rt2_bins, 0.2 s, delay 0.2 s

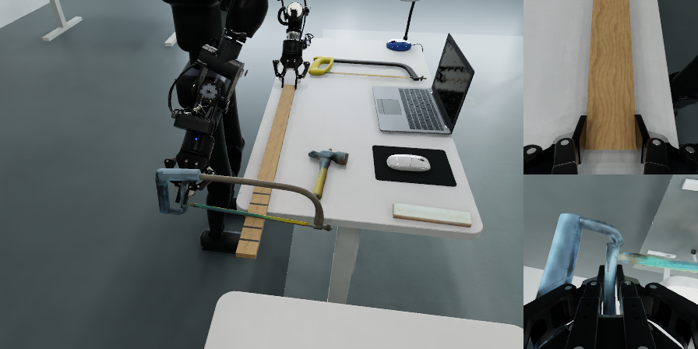R 97 -614 54, -14 -74 -66, 98 0 -20, 15. L 264 82 17, 1 -61 -79, -100 -2 1, 46. Camera 434 -1277 703, -16 76 -63, 98 19 -2

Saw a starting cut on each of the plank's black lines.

0 129 127 127 128 128 128 255 128 128 128 128 128 128 255
